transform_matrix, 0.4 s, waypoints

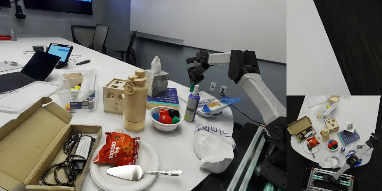R 522 -392 58, 57 -39 -72, -42 -89 15, 25. Camera 74 569 429, 62 -65 -44, -70 -71 7
matrix: 0.700 -0.423 0.575 0.522 -0.216 -0.893 -0.395 -0.392 0.680 0.153 -0.717 0.058; gripper: 0.025

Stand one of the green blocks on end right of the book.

matrix: 0.706 -0.424 0.568 0.522 -0.224 -0.894 -0.389 -0.390 0.672 0.148 -0.725 0.043; gripper: 0.015
